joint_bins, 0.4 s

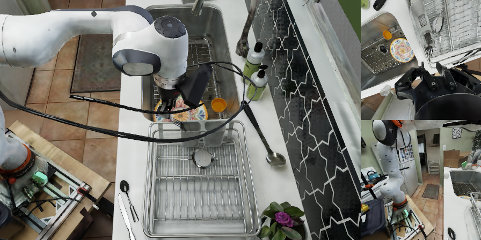R joints -38 8 -15 -93 4 99 -155, 463 380 207, -4 0 -100, 20 -98 0, 44. Camera 752 -11 965, -27 43 -86, 84 54 0

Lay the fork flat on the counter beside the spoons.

129 128 127 128 128 128 128 126
